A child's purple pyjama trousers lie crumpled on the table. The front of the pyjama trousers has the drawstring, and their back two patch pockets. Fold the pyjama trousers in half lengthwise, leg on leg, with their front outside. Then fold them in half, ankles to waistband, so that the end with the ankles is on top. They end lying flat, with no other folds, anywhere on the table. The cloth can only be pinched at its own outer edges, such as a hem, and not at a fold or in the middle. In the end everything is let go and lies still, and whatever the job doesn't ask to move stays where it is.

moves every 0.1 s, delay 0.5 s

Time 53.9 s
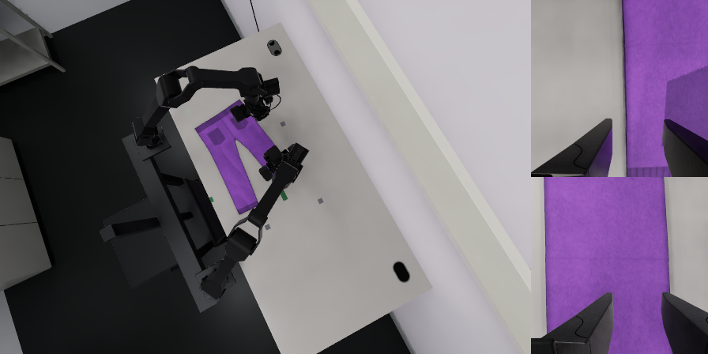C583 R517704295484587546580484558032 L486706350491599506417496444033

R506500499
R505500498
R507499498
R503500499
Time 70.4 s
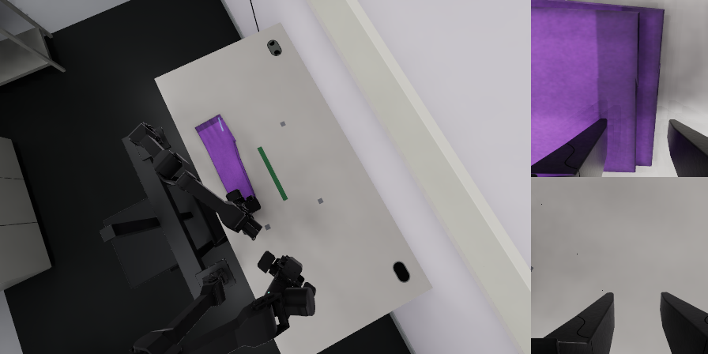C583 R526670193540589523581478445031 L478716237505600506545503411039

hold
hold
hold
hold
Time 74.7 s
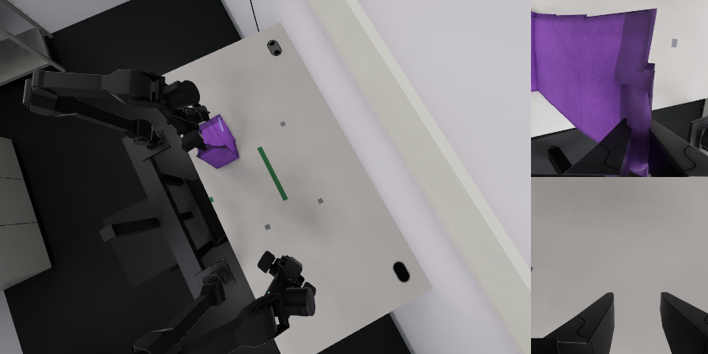C583 R526670193540589523581478445031 L448654295538578449540437434012

L487519524494500496490
L487519524494500496490
L486520525493500496490
L487519523494500496490
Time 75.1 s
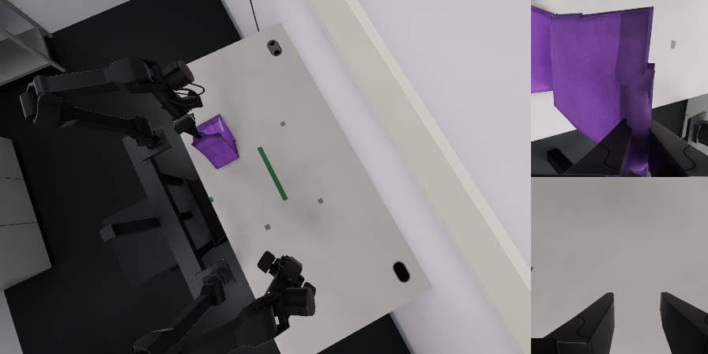C583 R526670193540589523581478445031 L442660307542571443538429440012

L488519522495499495490
L488522522494500496490
L489521521494500496490
L490523519495500496490
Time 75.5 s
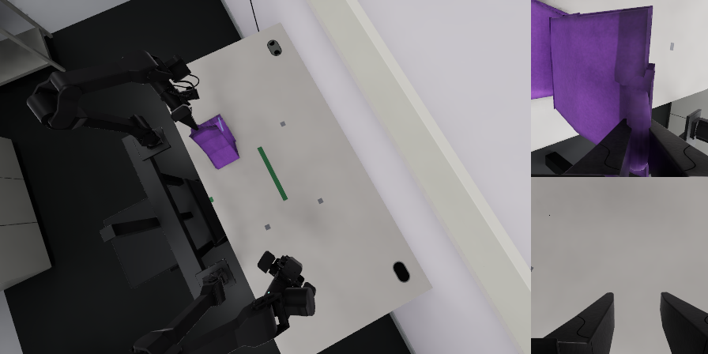C583 R526670193540589523581478445031 L437668317546563437534422447012

L490527520496500497490
L491525518496500497490
L492527517
L493529517
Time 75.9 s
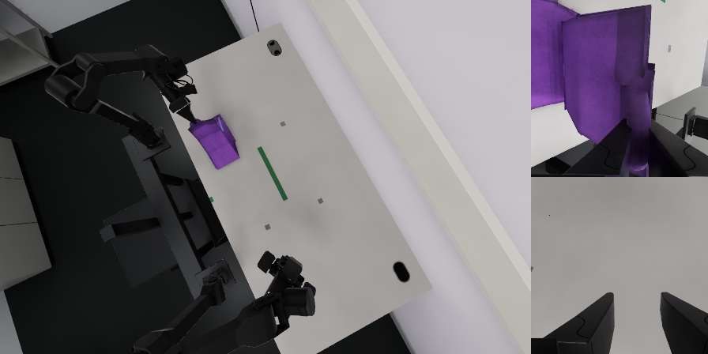C583 R526670193540589523581478445031 L432676326550555433529416454012

L493529515
L494530512
L495532511
L495531510
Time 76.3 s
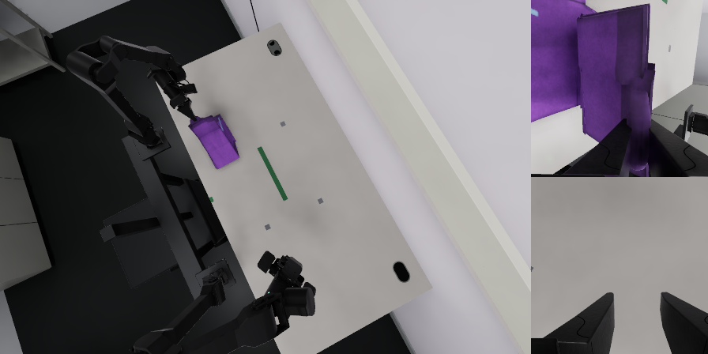C583 R526670193540589523581478445031 L428687332552548430526413459012

L497517505501500500520
L500504502501500500520
L500500501500500500517
hold
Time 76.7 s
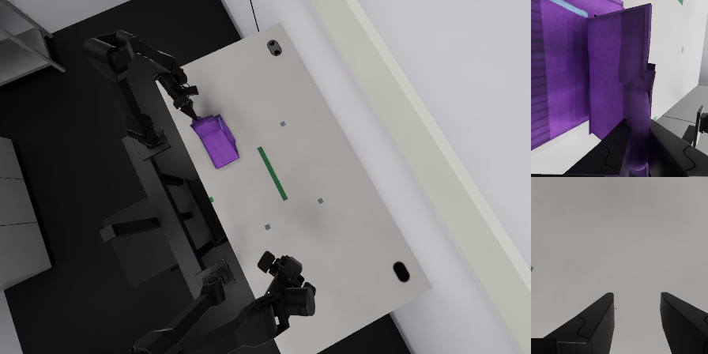C583 R526670193540589523581478445031 L426699337552549430526413459012

hold
hold
hold
L495501510504500501500
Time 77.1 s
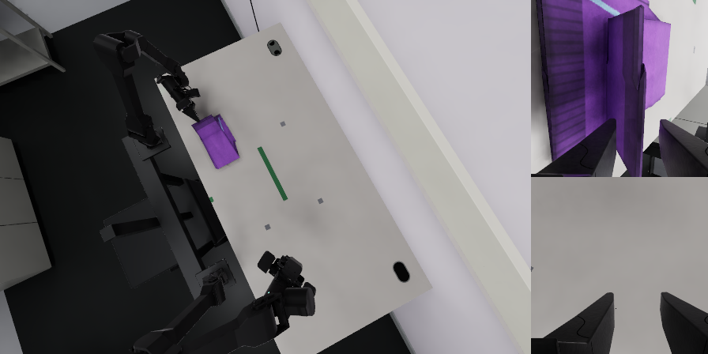C583 R526670193540589523581478445031 L425704338552549430527413459031

L489504519507500504500
L486499525512500507500
L485493525515500509500
L487478521516500510500
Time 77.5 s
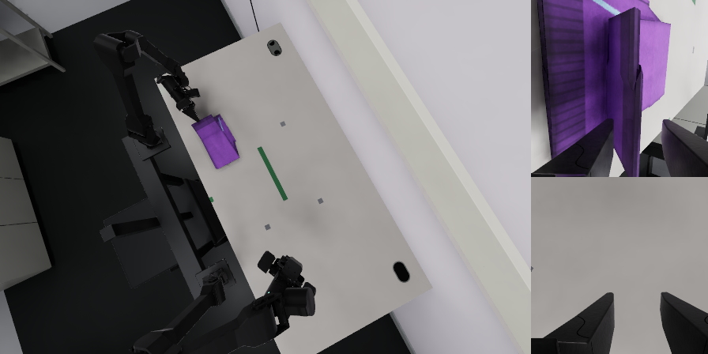C583 R526670193540589523581478445031 L425704338552549430527413459031

L490467517516500510500
L495457510517500510500
L497453504517500510500
L499454502517500510500
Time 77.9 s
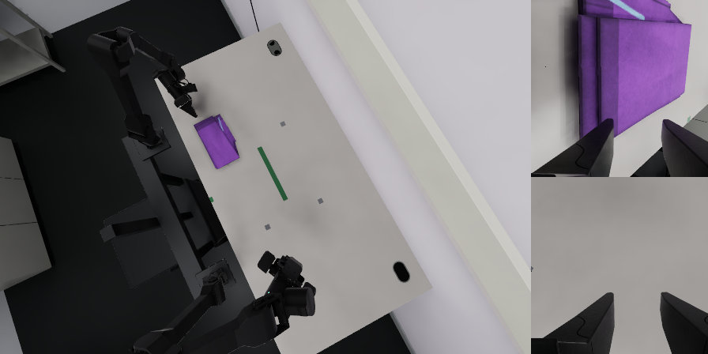C583 R526670193540589523581478445031 L420703347547562438533422447031

L499456501517500510500
L499474500510500506500
L500492500503499502500
hold
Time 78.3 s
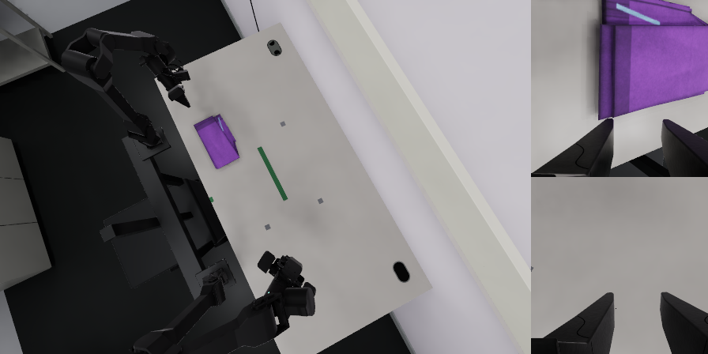C583 R526670193540589523581478445031 L417688352537581455542442430031

hold
hold
hold
hold
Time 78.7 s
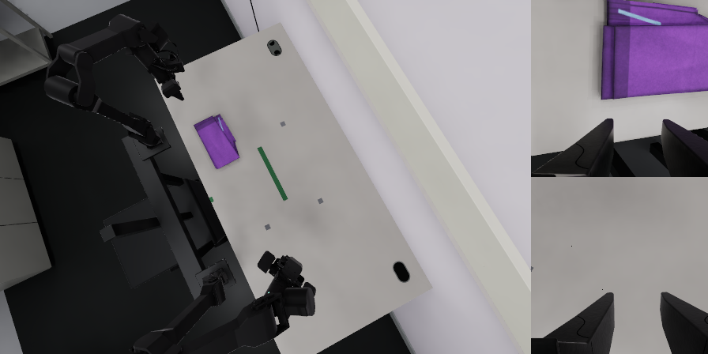C583 R526670193540589523581478445031 L417676352529590467547457423031

hold
hold
hold
hold
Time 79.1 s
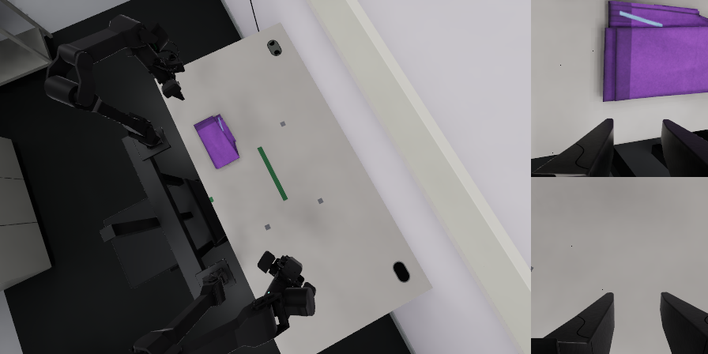C583 R526670193540589523581478445031 L417677352529590467547457423031

hold
hold
hold
hold
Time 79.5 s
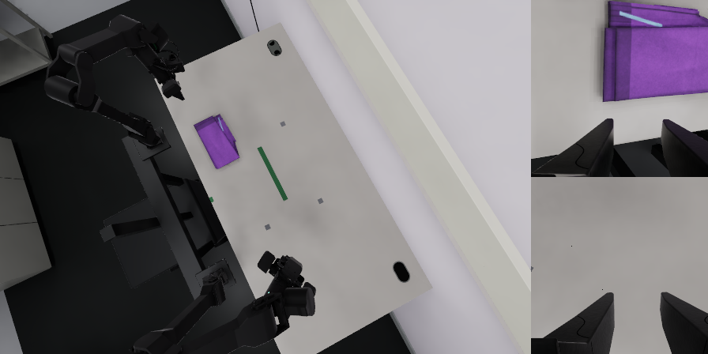C583 R526670193540589523581478445031 L417677352529590467547457423031

hold
hold
hold
hold
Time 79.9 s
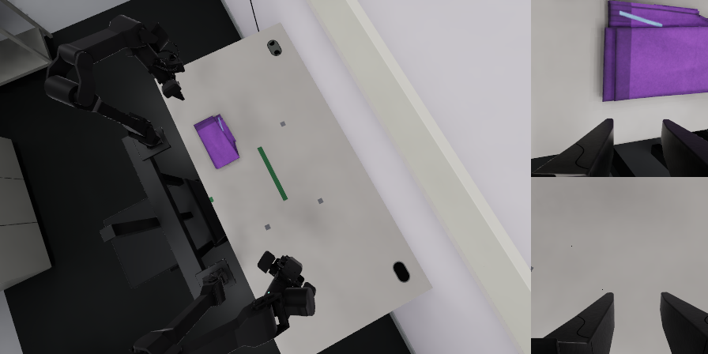C583 R526670193540589523581478445031 L417677352529590467547457423031

done
